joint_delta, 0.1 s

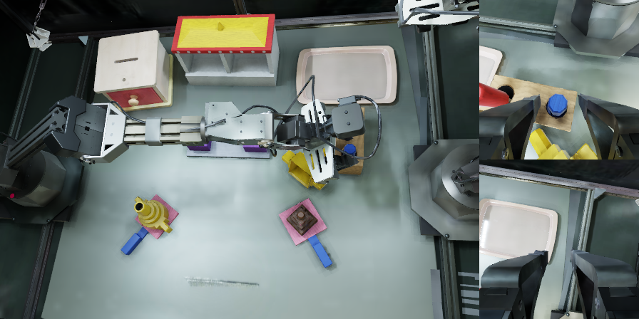R joints -66 -36 36 -7 65 18, 243 -376 222, 42 7 -90, 17 -99 0, 22. L joints 3 54 -49 8 41 -11, 56 -250 92, 12 -69 -72, -99 -17 -1, 44. Camera -241 -192 854, 33 20 -92, 7 -98 -18

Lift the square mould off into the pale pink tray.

R500500500500500500501 L503488470492534511501
